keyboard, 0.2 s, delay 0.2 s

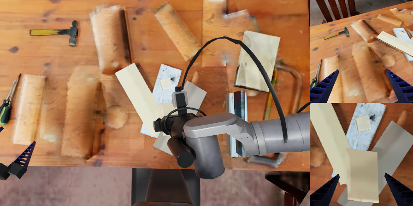R 37 714 7, -20 93 29, 98 17 12, 98. L -413 552 -49, 31 59 75, 92 0 -38, 103. Camera 833, -4 100 8, 100 4 0

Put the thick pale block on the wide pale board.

R> a2 f10 s1 x1
